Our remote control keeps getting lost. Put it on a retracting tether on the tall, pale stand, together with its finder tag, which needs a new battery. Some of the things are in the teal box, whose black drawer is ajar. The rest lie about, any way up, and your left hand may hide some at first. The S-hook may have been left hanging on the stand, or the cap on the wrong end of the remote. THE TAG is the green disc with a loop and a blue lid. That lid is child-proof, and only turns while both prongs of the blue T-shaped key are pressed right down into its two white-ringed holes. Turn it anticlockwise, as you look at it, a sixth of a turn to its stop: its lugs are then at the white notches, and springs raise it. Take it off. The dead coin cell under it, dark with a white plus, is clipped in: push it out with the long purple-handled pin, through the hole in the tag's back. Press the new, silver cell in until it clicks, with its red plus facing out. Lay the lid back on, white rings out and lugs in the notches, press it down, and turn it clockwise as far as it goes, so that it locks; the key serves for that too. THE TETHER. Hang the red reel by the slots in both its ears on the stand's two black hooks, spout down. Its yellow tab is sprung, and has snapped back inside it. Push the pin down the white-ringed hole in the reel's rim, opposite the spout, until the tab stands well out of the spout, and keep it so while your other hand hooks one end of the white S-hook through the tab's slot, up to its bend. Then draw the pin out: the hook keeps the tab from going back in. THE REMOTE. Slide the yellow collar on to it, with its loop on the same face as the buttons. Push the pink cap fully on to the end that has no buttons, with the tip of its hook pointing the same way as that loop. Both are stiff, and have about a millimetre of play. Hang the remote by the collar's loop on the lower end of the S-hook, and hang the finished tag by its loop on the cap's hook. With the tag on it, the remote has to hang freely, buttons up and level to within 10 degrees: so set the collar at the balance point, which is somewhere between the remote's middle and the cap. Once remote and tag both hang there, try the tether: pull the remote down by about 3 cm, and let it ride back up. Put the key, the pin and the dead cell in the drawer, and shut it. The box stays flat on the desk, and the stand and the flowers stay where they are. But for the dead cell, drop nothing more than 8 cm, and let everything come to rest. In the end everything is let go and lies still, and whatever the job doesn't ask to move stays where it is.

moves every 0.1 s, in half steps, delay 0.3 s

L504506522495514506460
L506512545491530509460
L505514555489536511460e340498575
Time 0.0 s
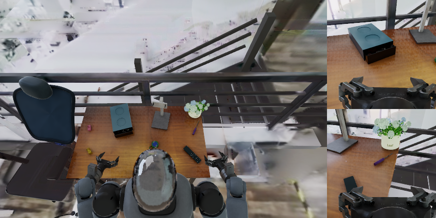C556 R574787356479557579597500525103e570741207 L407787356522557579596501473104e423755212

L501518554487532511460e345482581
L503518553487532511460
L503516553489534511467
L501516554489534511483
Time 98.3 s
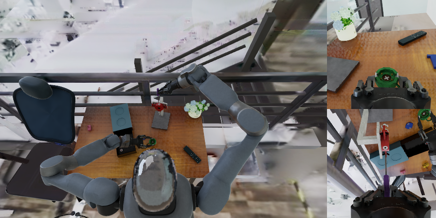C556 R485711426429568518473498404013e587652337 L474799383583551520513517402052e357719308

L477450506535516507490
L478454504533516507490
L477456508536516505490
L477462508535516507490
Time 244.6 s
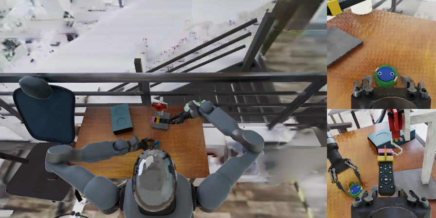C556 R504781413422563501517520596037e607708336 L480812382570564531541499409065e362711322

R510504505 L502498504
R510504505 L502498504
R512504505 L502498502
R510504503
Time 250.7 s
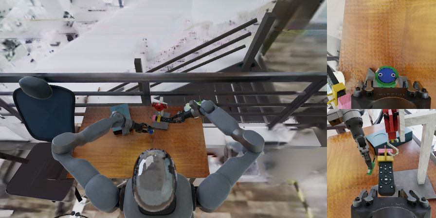C556 R506780415422562503518518597037e607708335 L471799405570571509430570488052e370704334

L492494525522530502490e520482524
L488496525522528502490e524474526
L488496525524528502490
L488496525524530502490
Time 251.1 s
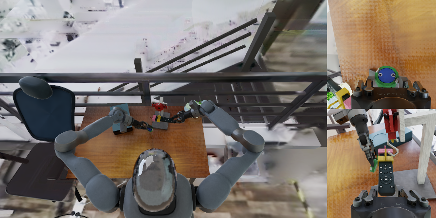C556 R506780415422562503518518597037e607708335 L470798409569572505429568517052e372705337

L490496523524530502490e528476527
L489494527524528500490e532468527
L486494525524530502490
L486496525524530502490
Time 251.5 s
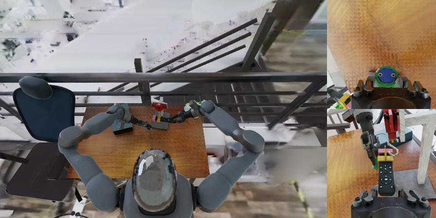C556 R506780415422562503518518597037e607708335 L468798412569572501435562544052e377701341

L490494525524530500490
L490496525522530500490
L488496525524530500490e528492521
L488494525524530500490
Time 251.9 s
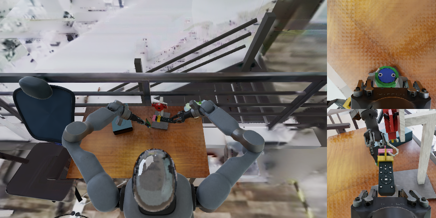C556 R506780415422562503518518597037e607708335 L466797416568573498447551568052e382697346

L486496523522530500490
L490494525522532498490
L488498523524532498490
L486500523522530498490
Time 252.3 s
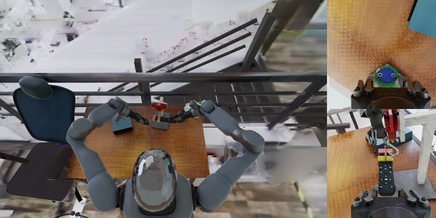C556 R506780415422562503518518597037e607708335 L464796420567574495465538586052e388696350

L486498521522530498490
L488498523522530498490
L488496523522530498490
L492498523522532500490
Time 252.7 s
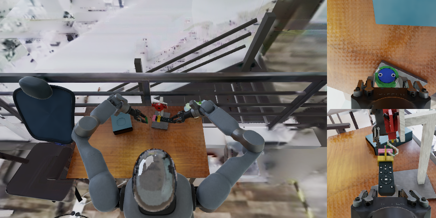C556 R506780415422562503518518597037e607708335 L462795424567574491487523597052e393698354

L494496523524532498490
L505496515514518497490
L508500505504504500490
L514500497
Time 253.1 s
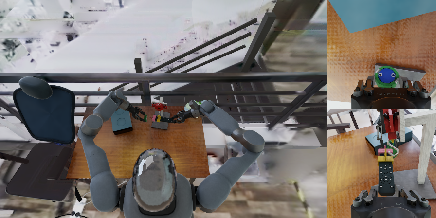C556 R506780415422562503518518597037e607708335 L461795427565575488508509599052e398700357

L517500496502504500490
L515500495
L513500495
L513500495
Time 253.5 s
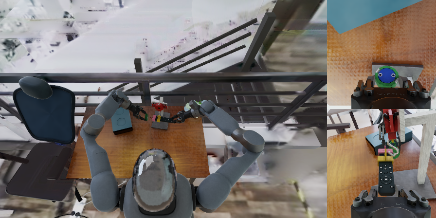C556 R506780415422562503518518597037e607708335 L462794429565575488516502599052e401701358

L508500497
L504500498
hold
hold
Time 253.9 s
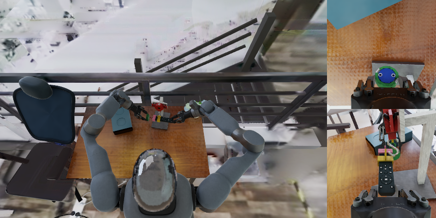C556 R506780415422562503518518597037e607708335 L465794429565575488517501599052e401700358

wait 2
R501500506
R503500512
R502502516502500500490
R502502518
R502504516504500498490
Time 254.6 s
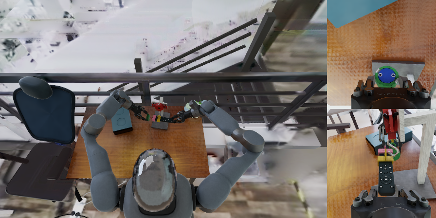C556 R506780415422562503518518597037e607708335 L465794429564575488517501598052e402700358

R503506514508500499490
R501506514510500499490
R503510512510500497490
R501512506512498497490
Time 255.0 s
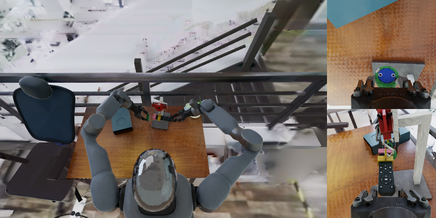C556 R507781418422563504518515597037e606708337 L465794429564575487517502598052e402700358

R500514504512498499490
R500512500506500499490
R500512498504500498490
R500512500506500501490
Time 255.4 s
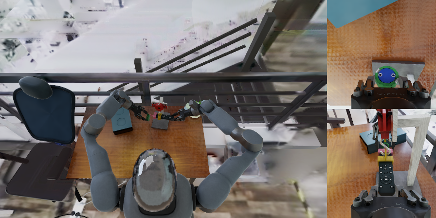C556 R507782421423563510518506598037e606708336 L465794429564575487517502598052e402700358

R500512500
R500508498
hold
hold
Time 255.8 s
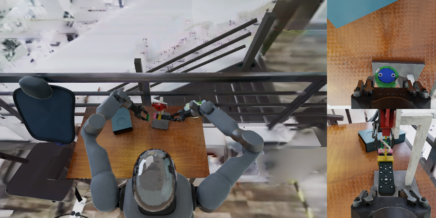C556 R507783422424563512518502598037e607709336 L465794429564575487517502598052e402700358

hold
L508500499
L514498497
L515498495
L515496495
L512498497500502498490
L512498497
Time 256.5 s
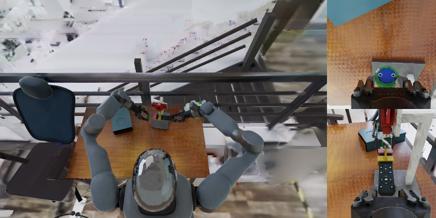C556 R507784421423563512518502598037e607710335 L466794428564575488517502599052e402700358

L512498497
L510498499
L510498499
L508498499
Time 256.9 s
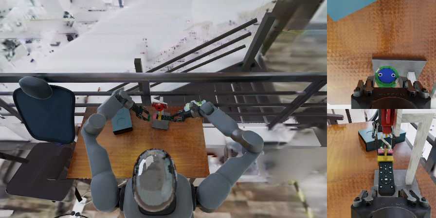C556 R507784421423563512518502598037e607710335 L468794428565575487518501598052e402700358

L506498499
L504498500
hold
hold
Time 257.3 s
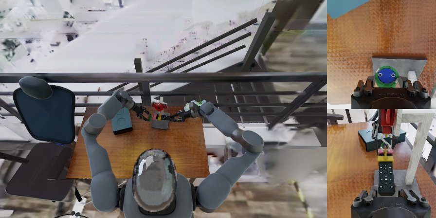C556 R507784421423563512518502598037e607710335 L469794427565575487518501598052e402700358

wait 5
L506500499
L512500497
L517502496
L517504496
L515508495
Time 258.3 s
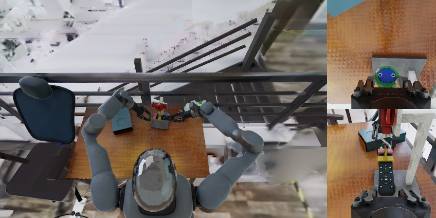C556 R507784421423563512518502598037e607710335 L470794428565575487518501598052e402700358

L513510495
L511512495
L507514495
L504512496
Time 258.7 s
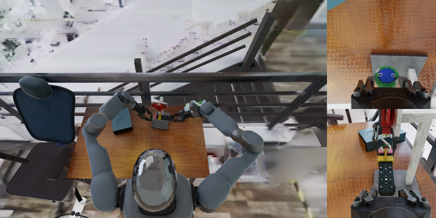C556 R507784421423563512518502598037e607710335 L473794428565575487518501598052e403700359

L500512498
L500514498
L498512500
L500506500
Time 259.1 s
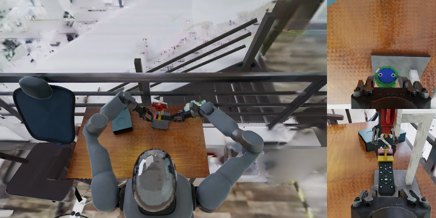C556 R507784421423563512518502598037e607710335 L474796427565575487518501598052e404701359

hold
hold
hold
hold
